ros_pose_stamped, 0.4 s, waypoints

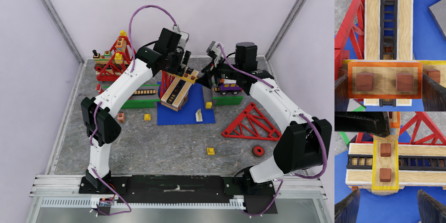R 400 -110 248, 45 83 -34, 88 -48 0, 55. L 449 -10 241, 66 -36 -66, -47 -88 0, 63. Camera -110 4 850, 49 3 -87, 1 -100 -3
right_pose: {position: {x: 0.3997, y: -0.1103, z: 0.2476}, orientation: {x: -0.705, y: -0.419, z: -0.491, w: 0.294}}
right_gripper: {position: 0.0554}
left_pose: {position: {x: 0.4489, y: -0.0099, z: 0.2411}, orientation: {x: 0.884, y: -0.220, z: 0.401, w: 0.102}}
left_gripper: {position: 0.0632}

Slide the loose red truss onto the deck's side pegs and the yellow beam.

right_pose: {position: {x: 0.3996, y: -0.1103, z: 0.2454}, orientation: {x: -0.708, y: -0.417, z: -0.488, w: 0.295}}
right_gripper: {position: 0.0558}
left_pose: {position: {x: 0.4471, y: -0.0078, z: 0.2393}, orientation: {x: 0.884, y: -0.222, z: 0.397, w: 0.108}}
left_gripper: {position: 0.0499}
